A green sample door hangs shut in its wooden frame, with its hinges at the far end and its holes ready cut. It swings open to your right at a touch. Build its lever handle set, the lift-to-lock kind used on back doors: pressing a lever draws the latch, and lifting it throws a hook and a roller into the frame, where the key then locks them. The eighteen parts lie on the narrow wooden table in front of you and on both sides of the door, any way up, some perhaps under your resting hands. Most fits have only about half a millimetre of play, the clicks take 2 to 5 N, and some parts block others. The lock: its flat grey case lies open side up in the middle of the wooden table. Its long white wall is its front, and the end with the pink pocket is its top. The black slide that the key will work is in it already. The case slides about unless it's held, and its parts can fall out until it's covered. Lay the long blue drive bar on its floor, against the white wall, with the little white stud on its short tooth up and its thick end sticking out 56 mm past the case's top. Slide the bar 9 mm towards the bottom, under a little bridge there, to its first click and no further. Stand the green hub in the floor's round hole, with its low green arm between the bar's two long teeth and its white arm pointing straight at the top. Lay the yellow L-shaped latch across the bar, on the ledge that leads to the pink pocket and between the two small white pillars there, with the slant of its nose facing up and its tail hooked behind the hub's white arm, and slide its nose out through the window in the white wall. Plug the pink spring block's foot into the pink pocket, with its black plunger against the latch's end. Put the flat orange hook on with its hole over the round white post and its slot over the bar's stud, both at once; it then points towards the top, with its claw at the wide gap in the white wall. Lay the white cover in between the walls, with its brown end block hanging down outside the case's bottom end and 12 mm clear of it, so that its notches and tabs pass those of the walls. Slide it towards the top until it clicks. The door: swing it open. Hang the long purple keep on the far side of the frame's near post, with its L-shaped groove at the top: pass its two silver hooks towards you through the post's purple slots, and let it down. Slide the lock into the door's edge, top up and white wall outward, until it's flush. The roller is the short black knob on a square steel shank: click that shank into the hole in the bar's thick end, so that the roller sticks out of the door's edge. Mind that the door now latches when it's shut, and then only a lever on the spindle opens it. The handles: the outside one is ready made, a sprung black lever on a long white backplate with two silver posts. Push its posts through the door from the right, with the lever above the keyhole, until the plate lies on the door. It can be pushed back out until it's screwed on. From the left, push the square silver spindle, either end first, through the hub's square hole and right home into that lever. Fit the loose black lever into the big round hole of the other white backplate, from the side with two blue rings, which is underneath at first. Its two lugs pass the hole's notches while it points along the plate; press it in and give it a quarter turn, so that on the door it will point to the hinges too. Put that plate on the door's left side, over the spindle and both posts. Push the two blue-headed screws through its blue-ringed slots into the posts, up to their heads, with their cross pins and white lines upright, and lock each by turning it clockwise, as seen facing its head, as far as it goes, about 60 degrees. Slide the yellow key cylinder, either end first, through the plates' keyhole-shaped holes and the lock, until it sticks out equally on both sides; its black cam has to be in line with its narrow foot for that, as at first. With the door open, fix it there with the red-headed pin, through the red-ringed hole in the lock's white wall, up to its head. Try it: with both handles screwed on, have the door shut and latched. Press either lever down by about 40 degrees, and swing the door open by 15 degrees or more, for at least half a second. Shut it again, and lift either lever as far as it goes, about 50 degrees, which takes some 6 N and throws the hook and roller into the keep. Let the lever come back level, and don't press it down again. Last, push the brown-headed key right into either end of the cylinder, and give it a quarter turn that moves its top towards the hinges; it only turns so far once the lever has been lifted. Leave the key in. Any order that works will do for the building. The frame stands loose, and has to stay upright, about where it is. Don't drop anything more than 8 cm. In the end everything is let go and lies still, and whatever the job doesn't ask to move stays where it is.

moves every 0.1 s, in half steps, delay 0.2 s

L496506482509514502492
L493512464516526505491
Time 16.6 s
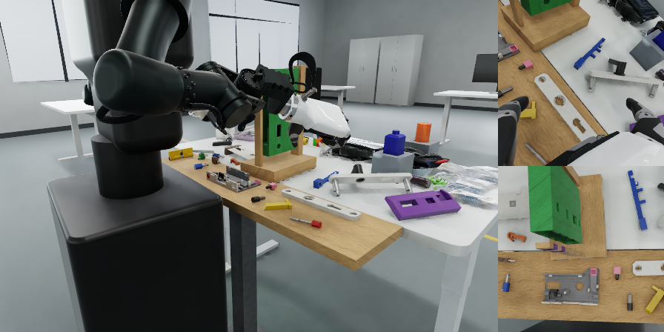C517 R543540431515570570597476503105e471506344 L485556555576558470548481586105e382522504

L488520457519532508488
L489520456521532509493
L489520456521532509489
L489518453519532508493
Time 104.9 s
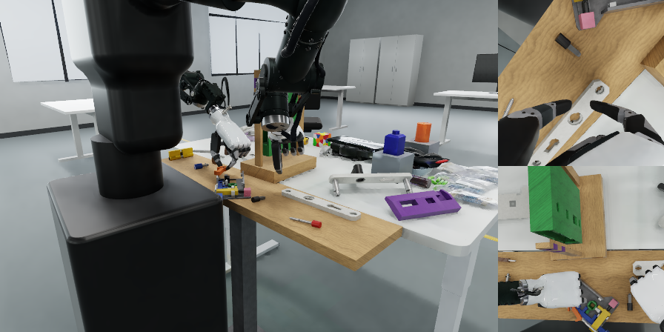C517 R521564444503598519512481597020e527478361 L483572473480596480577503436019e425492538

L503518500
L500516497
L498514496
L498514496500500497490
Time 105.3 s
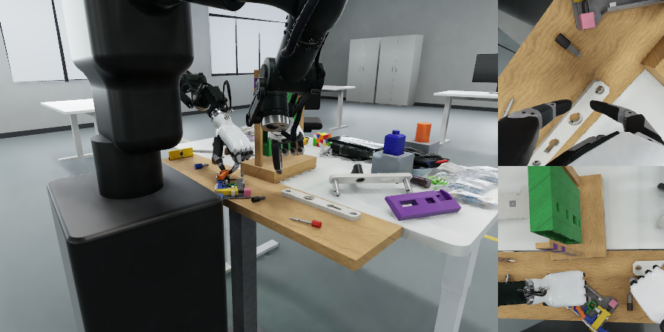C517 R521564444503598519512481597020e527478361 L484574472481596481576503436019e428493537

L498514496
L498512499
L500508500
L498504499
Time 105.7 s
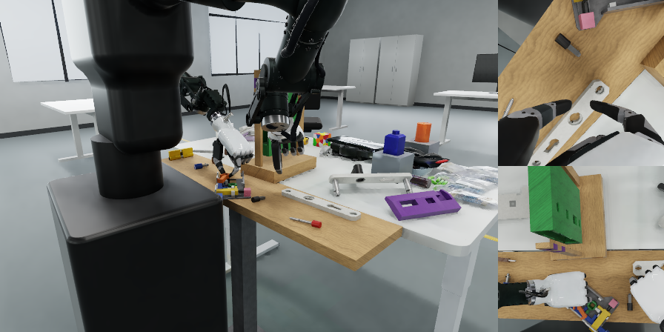C517 R521564444503598519512481597020e527478361 L484577472482597481577502436019e428495536

L497502498
L498502496
hold
hold
hold
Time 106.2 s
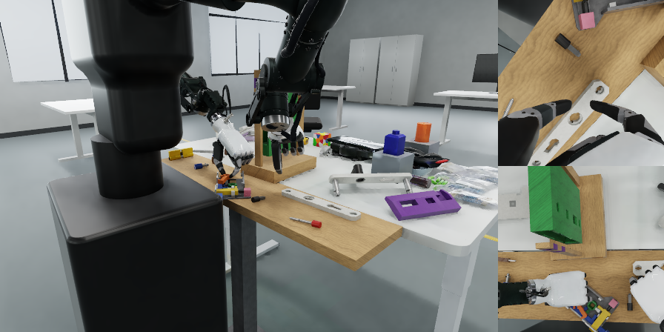C517 R521564444503598519512481597020e527478361 L484577472482597481576502436019e428495536

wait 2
L502502501499502502490
L502504501496502502490
L502504501
L500504500
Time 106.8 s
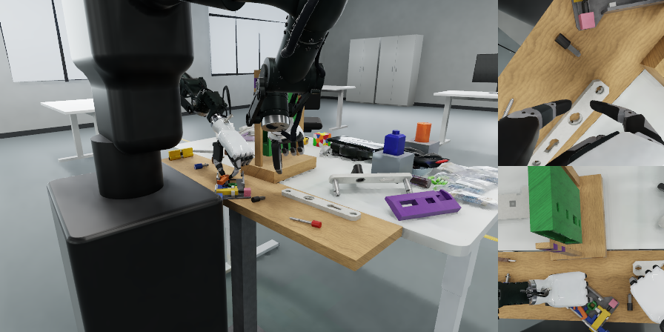C517 R521564444503598519512481597020e527478361 L484578472481596481576502435019e428495536

L498506499
L498506499
L498506499
L498506499
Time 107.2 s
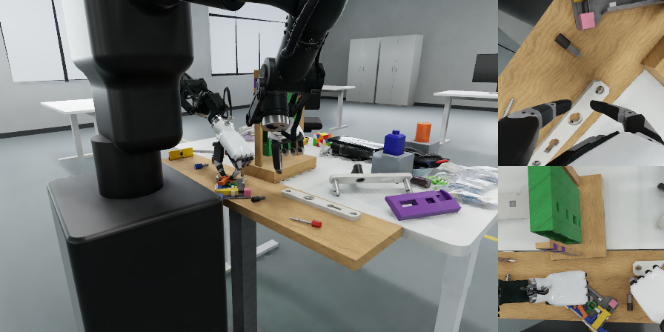C517 R521564444503598519512481597020e527478361 L485579472481596480576501435019e428496535

L500508500
L500508500
L498508499
L498508499
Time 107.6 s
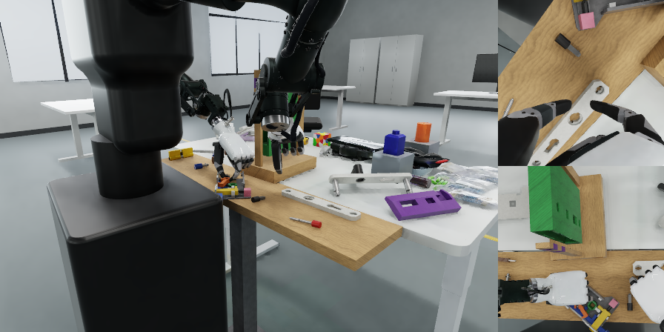C517 R521564444503598519512481597020e527478361 L485580472481596480576501435019e428496535

L497506500
L497504500
hold
hold
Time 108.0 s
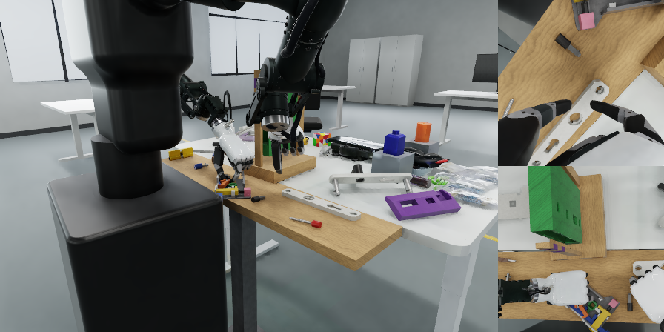C517 R521564444503598519512481597021e527478361 L485581472481596480576501435019e428497534

hold
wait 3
L500502500500500500515
L500502500500500500515
L500502500500500500513
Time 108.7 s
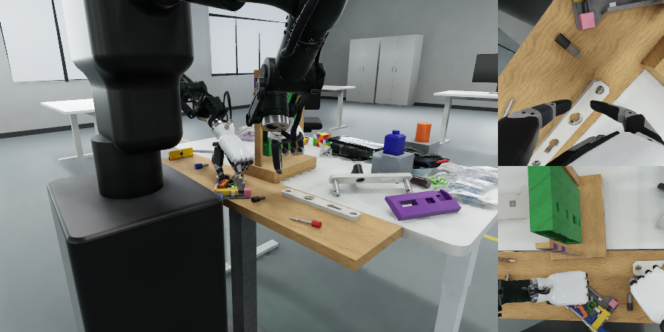C517 R521564444503598519512481597021e527478361 L484581472481596480576501435019e428497534

hold
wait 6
L500488500
L500478500
L499460507503498500540
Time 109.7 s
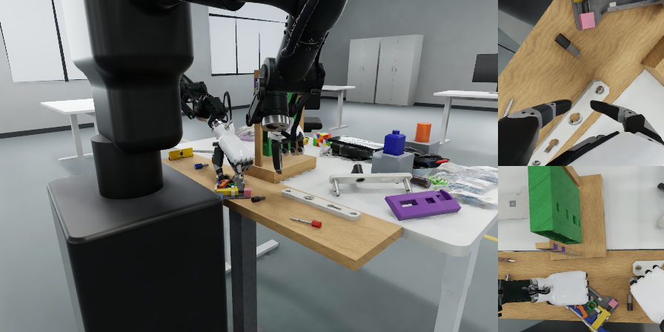C517 R521564444503598519512481597021e527478361 L484581472481596480576501435022e428497535

L499448514504498501540
L492454537509496502540
L486468560513490503540
L481476572515488504533
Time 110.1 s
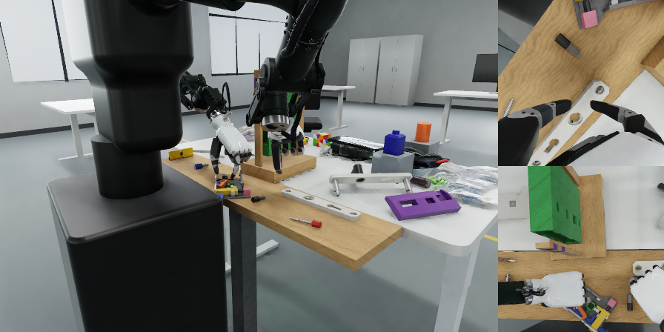C517 R521564444503598519512481597021e527478361 L483574474480596481576504436061e426493538

L491484544509492502516
L501484544507490501506
L503482558510484503500
L506478576514480501500
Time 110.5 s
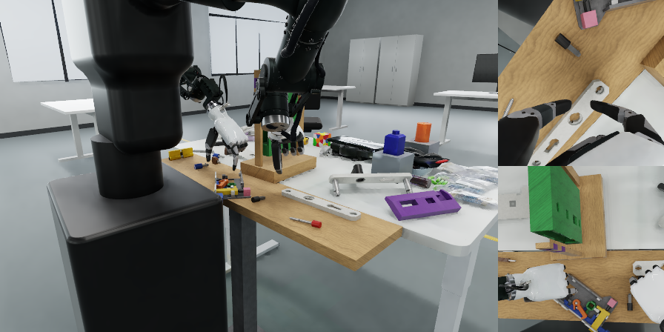C517 R521564444503598519512481597021e527478361 L480570485478597487580510441096e421487542

L504484547510488500500
L507486546508486499500
L513482558510480500500
L516478574513476500500
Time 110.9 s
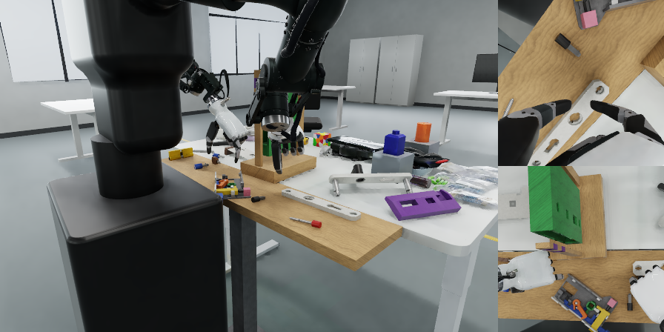C517 R521564444503598519512481597021e527478361 L480568496478597492586516451096e418483545

L511484544508488499500
L511486544506486499500
L514482560508480499500
L519478576514476498500
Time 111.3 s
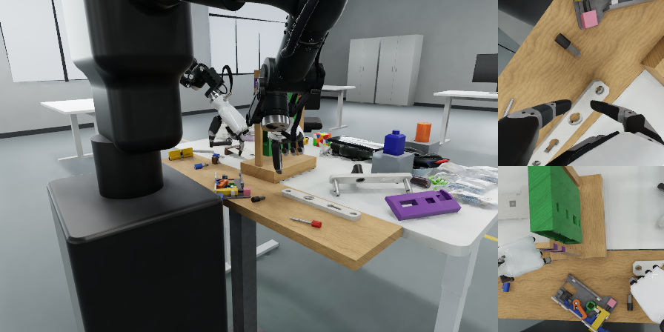C517 R521564444503598519512481597021e527478361 L482565507478598496591519463096e415480546

L513486546508486499500
L514486544507486498500
L515482558507480498500
L519478573510476497500
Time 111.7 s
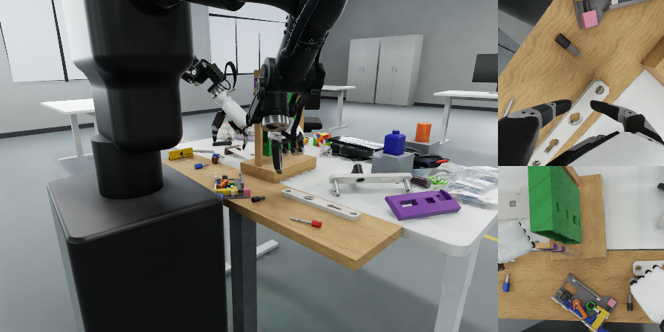C517 R521564444503598519512481597021e527478361 L484562517479598499595520476096e414478547

L519480573510474497500
L519480573510474497500
L517480572508476496500
L516482574509476495500
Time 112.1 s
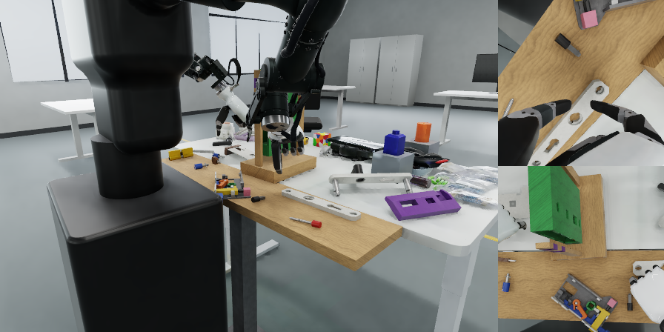C517 R521564444503598519512481597021e527478361 L487559530480598501598520493096e413476548

L515486575508472493500
L512488566507474495500
L508494567504474495500e504494501
L507498569502472494500e503496500
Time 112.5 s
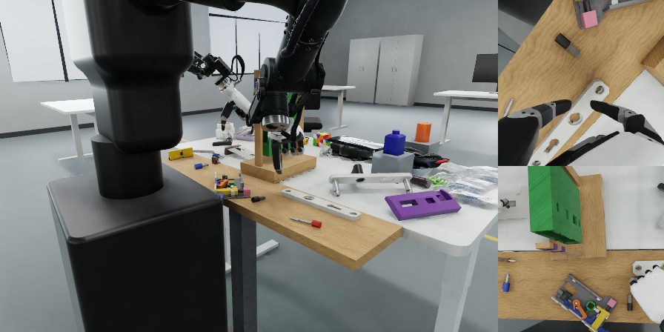C517 R521564444503598519512481597021e527478361 L490556545483598503598517512096e412476548

L507498559505476494500
L502508555502474491500
L499520560499468489500
L495516545499478494500
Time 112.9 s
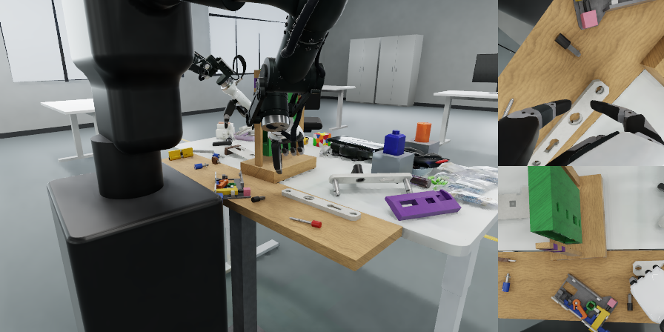C517 R521564444503598519512481597021e527478361 L492556557487599503595512530096e412476548

L491526531496478492500
L489540537493470487500
L473554540494466488500
L472550529496472489500
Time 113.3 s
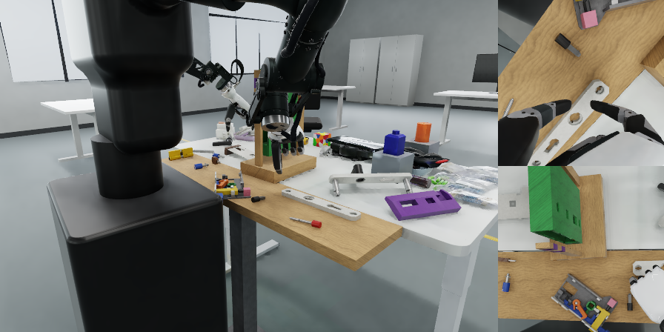C517 R521564444503598519512481597021e527478361 L491561566494600499588506546096e411480547

L476542517493478492500
L479534511495482493500
L483526509497486495500
L483522505497490498500
